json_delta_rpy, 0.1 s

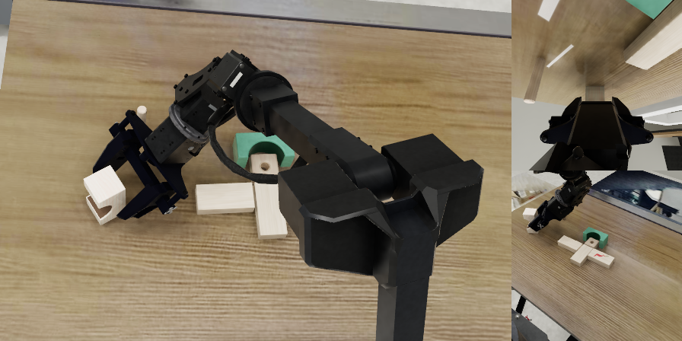R 284 198 36, -37 61 -70, -85 -52 0, 44. Camera 0 185 710, 41 -16 -90, -4 -99 15

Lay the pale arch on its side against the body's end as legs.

{"arm": {"position": {"x": 0.1, "y": -4.8, "z": 7.6}, "rotation": {"roll": -0.1, "pitch": 0.1, "yaw": 0.7}, "grip": 0.80}}
